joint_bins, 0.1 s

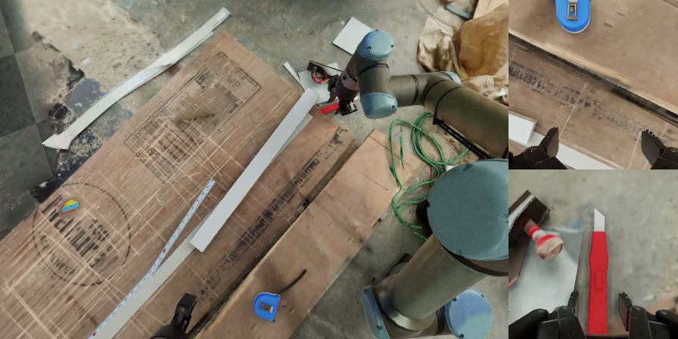R joints 50 -56 100 -131 -88 -109, 554 -489 -33, -3 6 -100, -94 35 5, 46. L joints 79 -98 119 -112 -90 -39, 424 262 172, 0 0 -100, -47 88 0, 87. Camera 484 -23 842, 12 -12 -99, -70 -71 0

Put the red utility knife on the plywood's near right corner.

128 128 128 128 128 128 123 128 128 128 128 128 128 254
